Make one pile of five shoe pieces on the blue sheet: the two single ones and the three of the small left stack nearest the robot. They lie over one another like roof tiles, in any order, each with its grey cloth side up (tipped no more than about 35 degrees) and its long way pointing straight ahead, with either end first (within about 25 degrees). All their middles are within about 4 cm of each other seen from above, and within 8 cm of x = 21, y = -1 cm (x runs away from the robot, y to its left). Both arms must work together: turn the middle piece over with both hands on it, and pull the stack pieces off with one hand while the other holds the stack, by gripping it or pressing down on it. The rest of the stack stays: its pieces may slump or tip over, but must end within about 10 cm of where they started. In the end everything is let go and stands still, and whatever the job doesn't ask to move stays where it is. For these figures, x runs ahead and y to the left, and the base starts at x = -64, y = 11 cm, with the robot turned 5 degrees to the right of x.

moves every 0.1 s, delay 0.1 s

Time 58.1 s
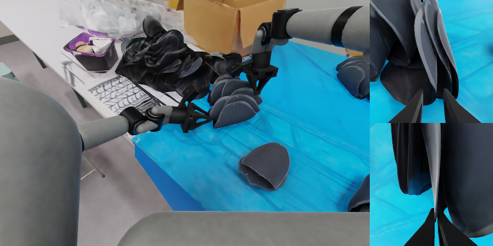C546 R560597377510597477477525594004e569519303 L521609361594529520523494403023e426560285

L506503502
L505504502
L505504502
L505503502
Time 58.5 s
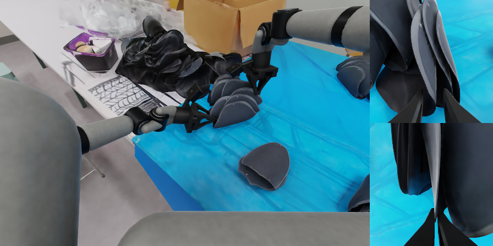C546 R560597377510597477477525594004e569519303 L523609361594529520523494403023e427561286

L504502501
L502501500501500501477
L500502498501500501477
L500502498500500501490
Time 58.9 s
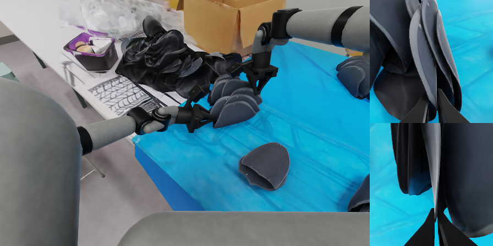C546 R560597377510597477477525594004e569519303 L524610362594529520523495403006e428562286

L500501499500499501494
L500501500500499501494
L499501501500499501494
hold
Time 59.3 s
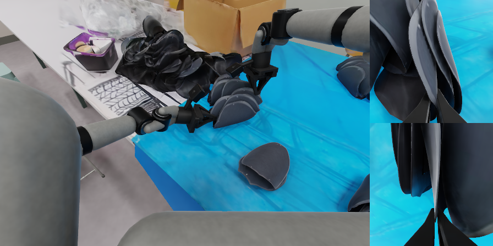C546 R560597377510597477477525594004e569519303 L524610362593529521523495403006e428562286

hold
L499502500
hold
hold
hold
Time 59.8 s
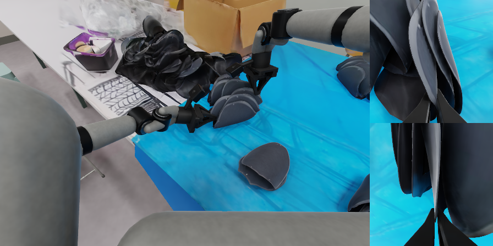C546 R560597377510597477477525594004e569519303 L524609362593529521524495403006e427561286

L489499500
L479497500
L469498497
L463500494
L474500496
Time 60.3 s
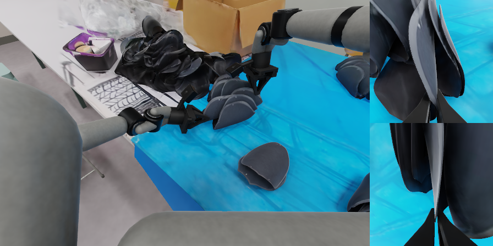C546 R560597377510597477478525594004e569519303 L514610360593530521524495403006e423558283

L475499495499500499494
L472496491497501497494
L469497492497500498494
L468494495
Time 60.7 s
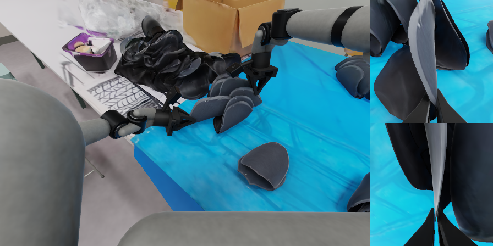C546 R560597377510597477477525594004e569519303 L503609358593531520524491403006e418554278

L467492495499500499494
L466490497
L466492496
L466493493
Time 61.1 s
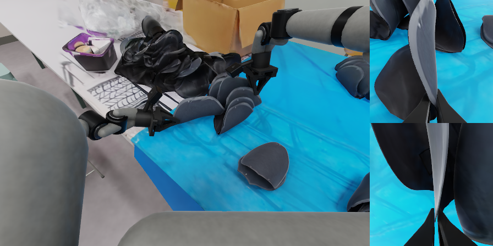C546 R560597377509597477477525594004e569519303 L490607356593531521525490404006e414549274

L467496490
L464486491499501498494
L461474493499501497494
L480466489493498495494
